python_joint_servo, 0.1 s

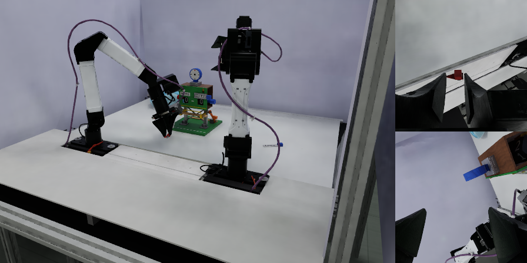R joints 18 77 75 -24 -27 88, 342 -75 331, 61 69 -40, -40 -17 -90, 90. L joints -49 86 49 -33 21 -56, 124 31 57, -7 -46 -89, 9 -89 45, 25. Camera -878 -591 513, 84 41 -36, 44 -90 0
right.servo_j([0.316, 1.350, 1.306, -0.420, -0.478, 1.533])
right.gripper.move(0.090)
left.servo_j([-0.856, 1.508, 0.847, -0.579, 0.360, -0.985])
left.gripper.move(0.025)

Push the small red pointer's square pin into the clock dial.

left.servo_j([-0.820, 1.402, 0.804, -0.406, 0.434, -0.626])
left.gripper.move(0.000)
